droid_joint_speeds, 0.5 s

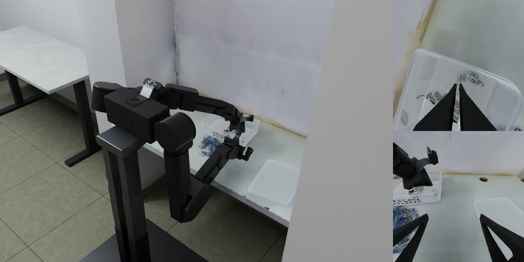R joints 1 5 -2 -113 -5 0 43, 443 -231 120, 93 0 -36, 0 -100 1, 99. L joints 70 8 -94 31 53 -13 -39, 636 -104 61, 48 -26 -84, -84 -42 -35, 7. Camera -818 -1002 1214, 63 53 -56, 65 -76 0

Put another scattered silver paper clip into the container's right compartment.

[0.00, 0.00, 0.00, 0.00, 0.00, 0.00, 0.00, 0.01, -0.02, 0.04, -0.01, -0.10, -0.01, -0.03, 0.05, 0.94]
